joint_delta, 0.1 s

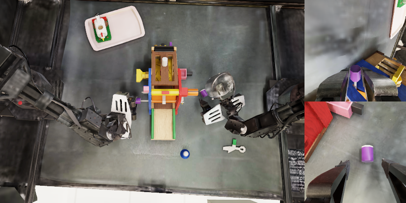R joints 28 9 49 -65 53 140, 12 -158 37, 62 37 -69, 49 -87 -3, 46. L joints -28 17 28 51 66 122, -23 102 59, 68 -23 -70, 72 5 69, 19. Camera -225 26 863, 25 2 -97, 5 -100 0

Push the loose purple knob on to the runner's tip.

R487527508482491513500 L503513492502499506481
